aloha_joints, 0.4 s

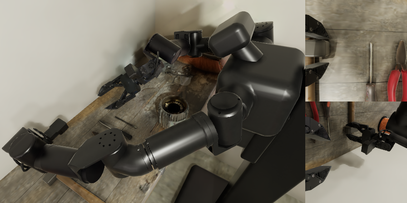R joints -72 -10 68 -111 -57 62 -22, 461 242 223, 56 69 -46, 82 -36 45, 59. L joints 100 126 93 -40 9 -16 -79, 513 494 21, -1 -18 -98, -100 0 1, 55. Camera -19 613 816, 38 -58 -72, -85 -53 -1
[1.742, 2.194, 1.620, -0.701, 0.157, -0.280, -1.387, 0.53, -1.262, -0.179, 1.182, -1.940, -1.004, 1.085, -0.383, 0.57]

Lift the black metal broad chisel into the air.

[1.694, 2.158, 1.626, -0.762, 0.156, -0.246, -1.430, 0.54, -1.262, -0.179, 1.182, -1.940, -1.004, 1.085, -0.383, 0.58]
